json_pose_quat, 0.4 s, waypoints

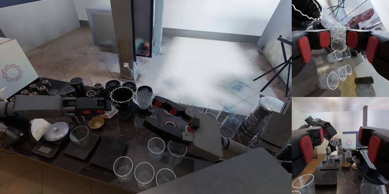R 484 -160 281, 57 78 28, 81 -58 -4, 106. L 566 4 271, 5 -94 -33, -60 -29 74, 11. Base. Head -18 42. Camera 133 -18 702, 70 -23 -67, -31 -95 0
{"right": {"position": [0.484, -0.160, 0.281], "rotation": [0.379, -0.541, -0.259, -0.705], "gripper": 0.106}, "left": {"position": [0.566, 0.004, 0.271], "rotation": [0.543, 0.777, -0.246, 0.203], "gripper": 0.011}, "base": [0.000, 0.000, 0.000], "head": [-0.313, 0.732]}

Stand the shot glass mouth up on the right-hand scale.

{"right": {"position": [0.493, -0.139, 0.283], "rotation": [0.373, -0.542, -0.261, -0.707]}, "left": {"position": [0.595, 0.050, 0.309], "rotation": [0.683, 0.725, -0.024, 0.085], "gripper": 0.002}, "head": [-0.312, 0.730]}
